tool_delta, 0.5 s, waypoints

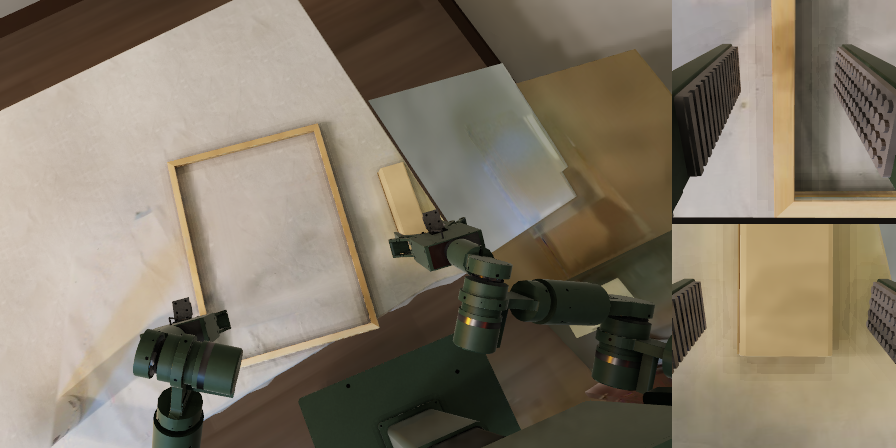R 156 1016 277, -12 91 39, 96 0 29, 73. L -239 1012 104, -5 98 20, 96 0 27, 45. Camera 1061, 0 96 28, 100 0 0

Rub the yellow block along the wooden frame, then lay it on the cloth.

R492501520500500500458 L495499521500500500455
